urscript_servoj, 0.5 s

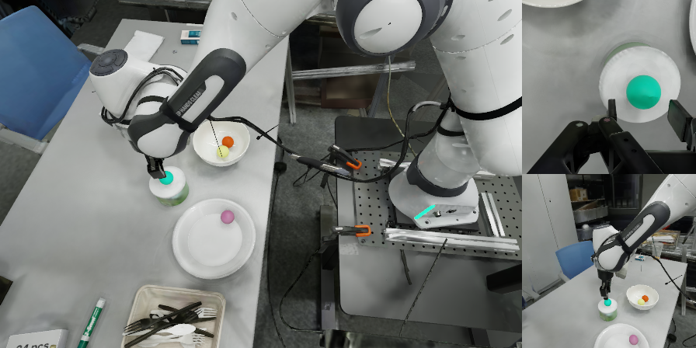R joints -4 41 5 -96 -5 138 -18, 688 -3 82, 2 0 -100, -35 94 -1, 53. Camera 378 403 776, 5 -51 -86, -100 -9 0
servoj([-0.0761, 0.7076, 0.0803, -1.6672, -0.0894, 2.4018, -0.3093])
rq_move(101)

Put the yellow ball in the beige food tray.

servoj([-0.2366, 0.5612, 0.1437, -1.9140, -0.1209, 2.4717, -0.7147])
rq_move(98)
